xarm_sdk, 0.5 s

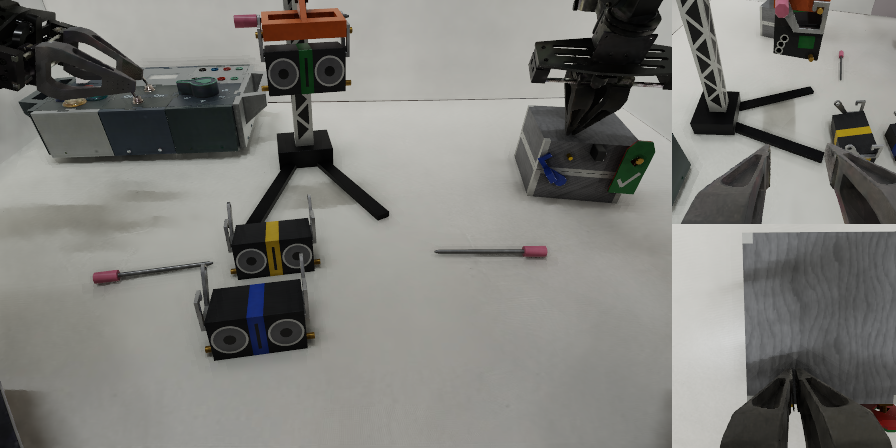R 375 -292 97, 30 -4 -95, -17 -99 -1, 0. L 332 232 178, 15 -92 -36, -99 -16 -1, 35. Camera -108 0 315, 79 2 -61, 1 -100 -2
right.set_servo_cartesian([375.3, -292.4, 97.5, -179.5, -17.7, -10.1])
right.set_gripper_position(0)
left.set_servo_cartesian([331.6, 232.2, 177.9, -179.1, -68.6, -81.4])
left.set_gripper_position(444)

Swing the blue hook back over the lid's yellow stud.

right.set_servo_cartesian([364.0, -286.2, 124.0, -182.0, -17.1, -9.3])
left.set_servo_cartesian([331.6, 232.4, 177.8, -179.1, -68.6, -81.3])
left.set_gripper_position(449)
